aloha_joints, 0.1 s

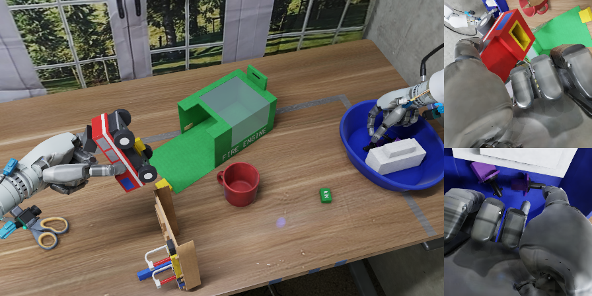R joints -14 -64 -47 -52 -2 11 47, 552 -508 56, -33 28 -90, -81 40 42, 28, tips -58 -142 233, -53 -179 234, -23 -143 136, -2 -144 133, 17 -151 126. L joints 64 66 -4 -122 -42 13 -28, 462 124 307, -27 -87 -42, 90 -7 -44, 46, tips -80 138 220, -88 205 222, -45 148 126, -24 150 123, -4 157 116. Camera 39 67 852, 59 -17 -79, -28 -96 0
[1.124, 1.159, -0.076, -2.132, -0.733, 0.229, -0.493, 0.48, -0.080, 0.138, 0.220, -0.088, 0.205, 0.222, -0.045, 0.148, 0.126, -0.024, 0.150, 0.123, -0.004, 0.157, 0.116, -0.244, -1.120, -0.819, -0.914, -0.032, 0.193, 0.824, 0.30, -0.058, -0.142, 0.233, -0.053, -0.179, 0.234, -0.023, -0.143, 0.136, -0.002, -0.144, 0.133, 0.017, -0.151, 0.126]

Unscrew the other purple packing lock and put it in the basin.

[1.124, 1.159, -0.076, -2.132, -0.733, 0.229, -0.493, 0.05, -0.080, 0.138, 0.220, -0.088, 0.204, 0.222, -0.045, 0.148, 0.126, -0.024, 0.150, 0.123, -0.004, 0.157, 0.116, -0.244, -1.119, -0.819, -0.916, -0.033, 0.189, 0.824, 0.32, -0.058, -0.142, 0.233, -0.053, -0.178, 0.234, -0.023, -0.143, 0.136, -0.002, -0.144, 0.133, 0.017, -0.151, 0.126]
